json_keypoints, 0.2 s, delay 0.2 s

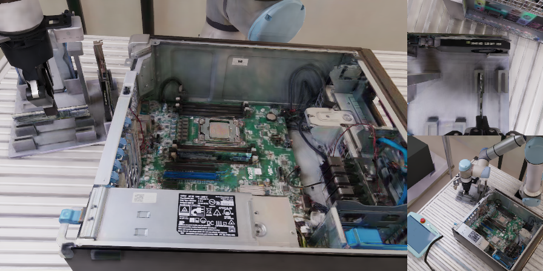R 300 -364 65, 0 0 -100, 97 24 0, 3. Camera 759 -129 472, -69 9 -72, 6 100 7
{"arm": {"points": [300.0, -363.9, 184.8, 289.1, -366.4, 64.8, 311.4, -360.9, 64.8]}}

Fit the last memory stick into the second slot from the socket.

{"arm": {"points": [312.2, -352.4, 255.2, 302.3, -354.5, 135.2, 322.0, -349.7, 135.2]}}
